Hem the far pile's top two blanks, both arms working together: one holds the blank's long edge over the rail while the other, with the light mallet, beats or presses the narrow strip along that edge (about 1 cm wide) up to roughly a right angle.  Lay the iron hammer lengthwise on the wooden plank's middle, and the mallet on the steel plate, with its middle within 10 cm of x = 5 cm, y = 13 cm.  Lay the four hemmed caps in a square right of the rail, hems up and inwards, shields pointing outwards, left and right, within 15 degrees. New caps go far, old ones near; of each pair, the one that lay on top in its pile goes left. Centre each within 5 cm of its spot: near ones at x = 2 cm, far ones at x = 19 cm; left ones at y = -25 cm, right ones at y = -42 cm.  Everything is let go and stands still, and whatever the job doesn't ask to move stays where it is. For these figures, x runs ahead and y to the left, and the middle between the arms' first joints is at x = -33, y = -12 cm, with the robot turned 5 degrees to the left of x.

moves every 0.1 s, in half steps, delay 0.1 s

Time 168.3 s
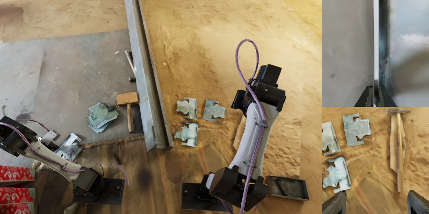C558 R581658353521587544591500458054 L359756346531589533582492444005

L500406498505502514496
L488380507509502522496
L477382513511502523496
L481398513511502519496
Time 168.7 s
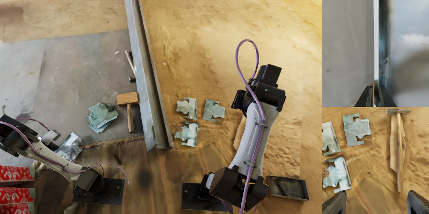C558 R581658353521587544591500458054 L361749344527590533582496444005

L486432509507502512496
L496452506504502506496
L496458506504502504496
L496458506504502504496
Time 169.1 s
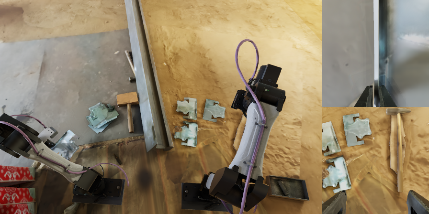C558 R581658353521587544591500458054 L359744345523591535583501444005

L496458506504502506496
L496458506504502506496
L494460506504502506496
L494470506
L498486504
